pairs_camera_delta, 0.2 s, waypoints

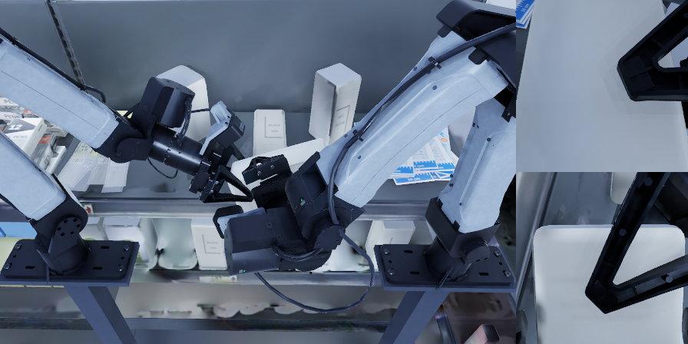R 15 27 644, -26 -37 89, -33 -84 -44, 98. L -17 18 668, 90 41 18, -5 49 -87, 73. Camera 581, 0 -71 -70

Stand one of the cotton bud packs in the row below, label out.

R: position x=+0 y=-4 z=-2 rotation rx=+0.5 ry=-0.7 rz=+0.5 | L: rotation rx=+0.0 ry=+0.1 rz=-0.1 grip=-20
